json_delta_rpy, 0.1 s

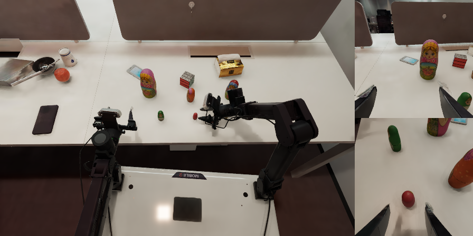R 327 -52 52, 15 83 -54, 98 -18 -1, 44. L 249 297 160, 100 -3 -6, -3 -100 -2, 88. Camera -187 45 866, 51 2 -86, 6 -100 1

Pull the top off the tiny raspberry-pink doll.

{"right": {"position": {"x": 0.9, "y": 5.9, "z": -3.7}, "grip": 0.49}}
